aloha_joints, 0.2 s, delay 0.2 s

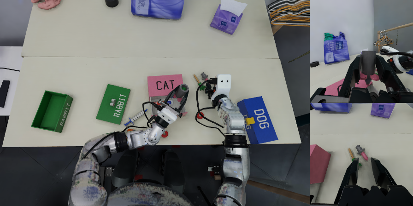R joints -47 -34 20 31 41 40 3, 455 -165 49, 77 18 -61, 21 -98 -2, 28. L joints -40 23 -66 3 -27 -17 45, 355 -35 166, 88 -38 28, -37 -92 -9, 30. Camera 146 34 691, 27 2 -96, 19 -98 3
[-0.702, 0.399, -1.155, 0.055, -0.474, -0.303, 0.784, 0.37, -0.824, -0.593, 0.345, 0.540, 0.720, 0.691, 0.051, 0.34]

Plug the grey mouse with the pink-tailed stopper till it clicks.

[-0.702, 0.399, -1.155, 0.055, -0.474, -0.303, 0.784, 0.00, -0.821, -0.565, 0.350, 0.593, 0.693, 0.627, 0.039, 0.35]
